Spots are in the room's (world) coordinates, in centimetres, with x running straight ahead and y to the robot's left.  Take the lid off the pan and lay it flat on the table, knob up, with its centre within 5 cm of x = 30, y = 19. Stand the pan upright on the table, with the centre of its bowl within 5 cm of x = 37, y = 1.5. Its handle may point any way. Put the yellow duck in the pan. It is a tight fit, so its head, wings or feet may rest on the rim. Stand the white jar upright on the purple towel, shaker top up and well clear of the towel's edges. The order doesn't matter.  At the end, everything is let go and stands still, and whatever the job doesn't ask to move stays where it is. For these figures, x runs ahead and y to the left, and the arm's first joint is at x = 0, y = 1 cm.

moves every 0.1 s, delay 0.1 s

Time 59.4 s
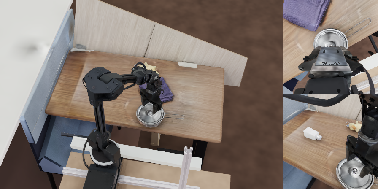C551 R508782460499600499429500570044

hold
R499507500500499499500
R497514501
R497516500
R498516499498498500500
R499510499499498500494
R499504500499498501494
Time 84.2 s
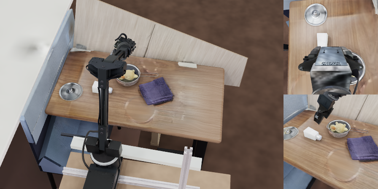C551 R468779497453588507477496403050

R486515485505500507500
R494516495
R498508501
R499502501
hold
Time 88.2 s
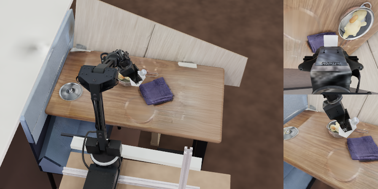C551 R500775491547584527530513405030

R535507498504487468500
R533516498504488470500
R521523497500493482500
R512526495498498492500
R506515496499500497500
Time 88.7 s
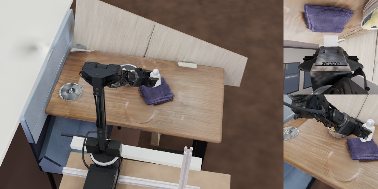C551 R513778493572552546552503415031

R503505498
R503500499
R503499498
R503500499
R503499499
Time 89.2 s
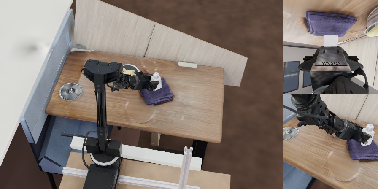C551 R514781492573551546552502415031

hold
hold
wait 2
R499506501
R498511503
R497513504500499500500
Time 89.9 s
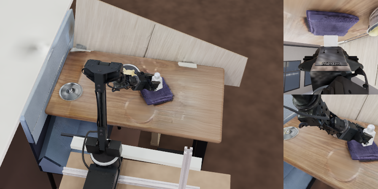C551 R514782492574551545551502414031

R497511505
R498507504
R498503502
R498501502500498500526
R498500503500498500526
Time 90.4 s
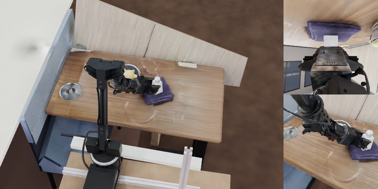C551 R515786492574551544551501414035

R498500503500499500517
R498500502
R498500502
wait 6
R495494497
R491488494
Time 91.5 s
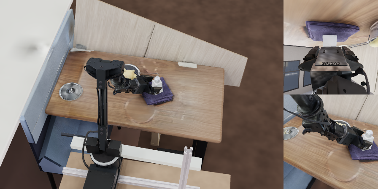C551 R514786492573551545552501415056

R485477494
R481470490
R484466492
R490464496
R495471498
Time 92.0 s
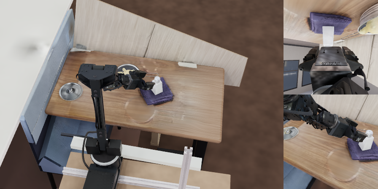C551 R507775489573551546553500415056

R499478499
R500488499
R500494500
R501497499
R501497499
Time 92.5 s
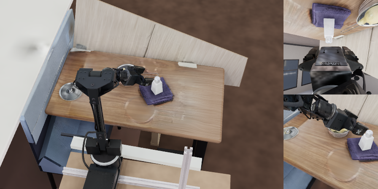C551 R506769488573551546554500416056

R501498499
R500498500
hold
hold
hold
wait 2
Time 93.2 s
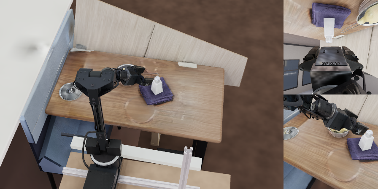C551 R506769488573551546553500415056

hold
hold
hold
hold
hold
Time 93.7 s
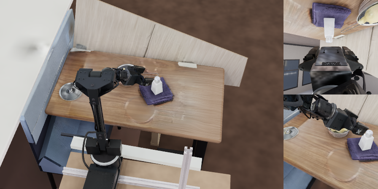C551 R506769488573551546553500415056

hold
hold
